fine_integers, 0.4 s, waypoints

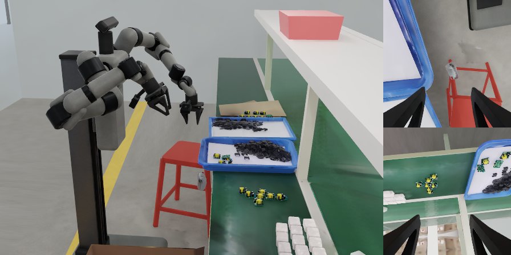R 276 -247 319, 53 8 -84, -2 100 8, 56. L 331 156 132, 3 -2 -100, -98 20 -4, 50. Camera 521 -1820 827, -9 94 -34, 100 10 0
27612,-24716,31905,105,25780,1093,5554,33106,15583,13150,-19810,24169,-533,4996

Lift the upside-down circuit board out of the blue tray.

27911,-23921,27636,479,25958,3739,5602,37966,11035,12242,-13973,28032,-291,5027
